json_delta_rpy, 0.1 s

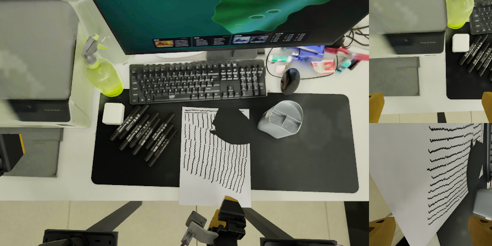R 127 -91 53, 75 -5 -66, 64 -21 74, 68. L 271 351 315, 47 1 -88, 0 -100 -1, 94. Camera 240 7 672, 19 2 -98, 3 -100 -2

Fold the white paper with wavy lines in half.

{"right": {"position": {"x": 0.3, "y": 0.3, "z": -7.9}, "rotation": {"roll": -1.7, "pitch": -0.4, "yaw": 1.3}, "grip": 0.71}}
